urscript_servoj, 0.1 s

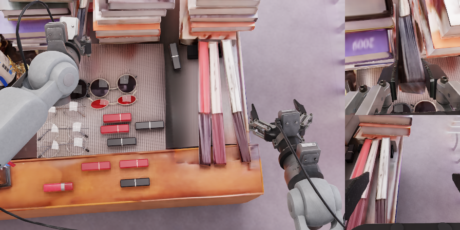R joints -92 73 28 115 14 -26 0, 426 -206 183, 81 13 -57, 15 -99 -1, 100. L joints 27 -42 29 -89 -89 29 -41, 588 272 157, 56 1 -83, 3 -100 0, 27. Camera 109 26 1384, 23 1 -97, 2 -100 0
servoj([-1.6036, 1.2814, 0.4850, 2.0019, 0.2513, -0.4495, -0.0014]) # right
rq_move(0) # right
servoj([0.4670, -0.7373, 0.4998, -1.5534, -1.5459, 0.5066, -0.7096]) # left
rq_move(186) # left

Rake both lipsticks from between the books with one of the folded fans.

servoj([0.4687, -0.7638, 0.5220, -1.4974, -1.5155, 0.4860, -0.6754]) # left
rq_move(255) # left
